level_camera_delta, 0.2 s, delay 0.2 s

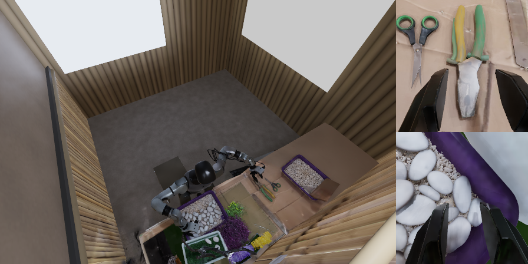R -33 1374 188, 48 83 -26, -26 -15 -95, 28. L 475 1360 554, 48 60 -65, -80 -2 -60, 46. Camera 1433, 0 80 60, 100 0 0

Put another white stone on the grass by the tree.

R495504499500501502499 L500500500500500500499
